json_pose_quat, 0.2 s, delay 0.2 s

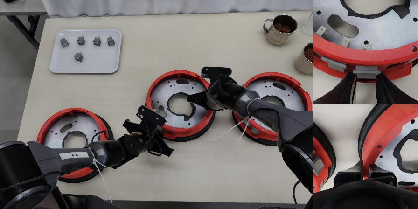R 338 -104 63, 27 -2 -96, 5 100 0, 8. L 238 67 57, 48 -29 -83, -52 -85 -1, 23. Camera 0 1 853, 38 8 -92, 6 -100 -7
{"right": {"position": [0.338, -0.104, 0.063], "rotation": [0.135, 0.025, 0.990, -0.004], "gripper": 0.008}, "left": {"position": [0.238, 0.067, 0.057], "rotation": [0.076, 0.920, -0.262, 0.281], "gripper": 0.023}}

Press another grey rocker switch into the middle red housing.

{"right": {"position": [0.330, -0.105, 0.053], "rotation": [0.123, 0.020, 0.992, -0.011], "gripper": 0.000}, "left": {"position": [0.240, 0.064, 0.058], "rotation": [0.078, 0.922, -0.270, 0.267], "gripper": 0.017}}
